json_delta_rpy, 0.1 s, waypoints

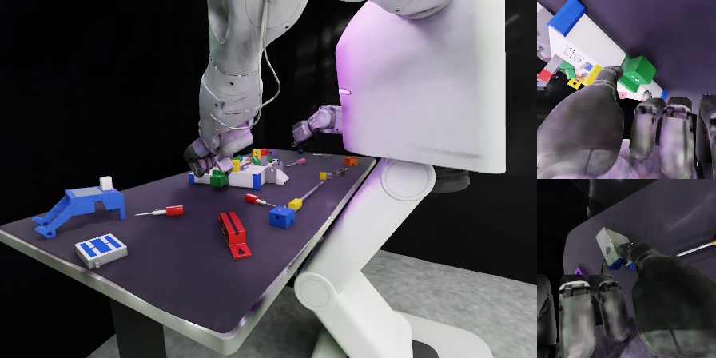R 481 -478 58, 36 -79 -50, -91 -42 0, 18, tips -37 -82 196, -34 -106 195, -18 -75 99, 1 -78 90, 19 -87 80. L 475 171 53, 13 -49 -86, 97 23 1, 49, tips -49 68 199, -47 126 200, -17 75 101, 3 76 93, 21 82 84. Camera -30 775 243, 47 -85 -26, -88 -48 0

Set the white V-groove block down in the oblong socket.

{"right": {"position": {"x": -0.7, "y": -0.6, "z": 2.8}, "rotation": {"roll": 0.1, "pitch": 0.4, "yaw": -0.8}, "grip": 0.07, "index": {"index_x": 0.1, "index_y": 0.3, "index_z": -0.1}}, "left": {"position": {"x": 0.8, "y": -0.2, "z": -0.7}, "rotation": {"roll": 0.1, "pitch": 0.0, "yaw": 0.0}, "grip": 0.54, "thumb": {"thumb_x": 0.3, "thumb_y": 0.7, "thumb_z": -0.1}, "index": {"index_x": 0.4, "index_y": -0.9, "index_z": -0.1}, "ring": {"ring_x": 0.0, "ring_y": -0.1, "ring_z": 0.1}}}
